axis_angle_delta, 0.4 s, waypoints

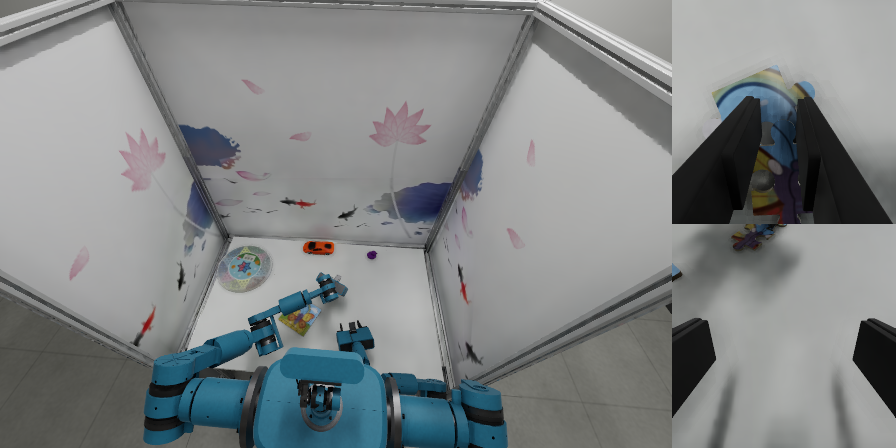R 374 -73 59, 76 19 -63, 25 -97 1, 72. L 576 4 22, 36 -15 -92, -45 -89 -3, 18. Camera -83 -29 1294, 65 4 -76, 8 -100 1

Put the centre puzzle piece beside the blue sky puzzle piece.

right position: 0.0 0.0 0.0
left position: 0.0 -0.3 -0.6; rotation: 0.42 -0.78 0.46 0.1; gripper: 1.8
